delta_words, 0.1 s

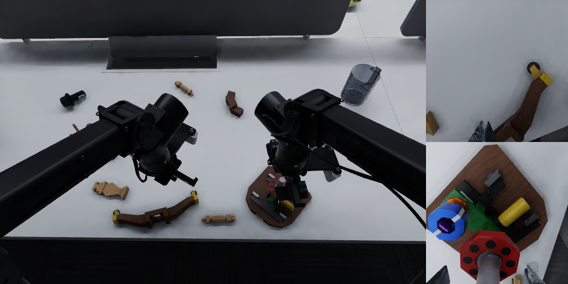R 131 607 284, -1 100 -1, 8 -1 -100, 58. L -123 603 303, 2 99 16, 85 7 -52, 0. Camera 707, -2 84 54, 100 3 0

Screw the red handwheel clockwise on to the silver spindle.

R down 2 ccw 31 open 1
